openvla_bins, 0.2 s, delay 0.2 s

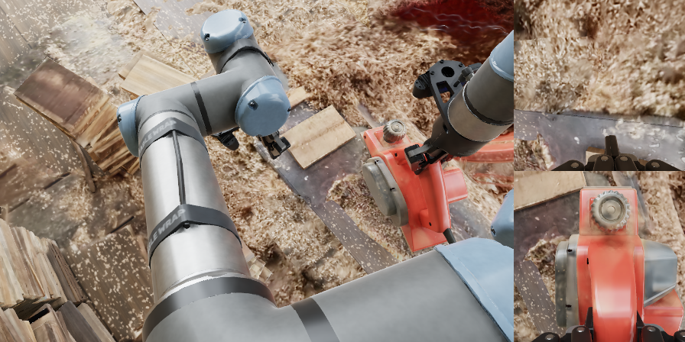R 300 -11 696, 1 37 93, 96 -27 10, 33. L 37 -37 816, 27 54 80, -55 -60 59, 0. Camera 811, 0 -37 -93

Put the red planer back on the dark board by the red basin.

131 133 135 128 129 129 1 128 128 128 128 128 128 0
